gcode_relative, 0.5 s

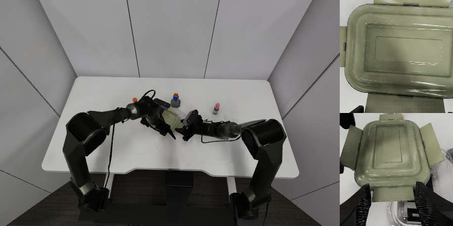R 321 -41 85, 40 74 -55, 88 -48 -1, 46. L 302 68 85, 14 -7 -99, -47 -88 -1, 83. Camera -162 -14 910, 56 3 -83, 5 -100 0

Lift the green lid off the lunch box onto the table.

T1 G91 G1 X-20.0 Y51.9 Z0.9 A0.4 B0.1 C0.0 S35.2
T2 G91 G1 X-20.6 Y51.0 Z0.2 A0.0 B0.0 C0.0 S73.5
